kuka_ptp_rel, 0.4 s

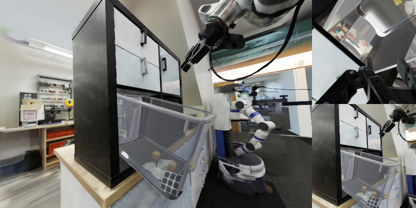R joints 2 -29 1 -133 -6 152 -36, 569 22 404, 74 -2 -67, -44 74 -51, 45. Camera 442 428 243, 57 -82 4, -82 -57 -6

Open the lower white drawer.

PTP_REL {A1 -6.86, A2 13.03, A3 6.83, A4 17.77, A5 -4.34, A6 -1.57, A7 24.82}
GRIP(44.5)
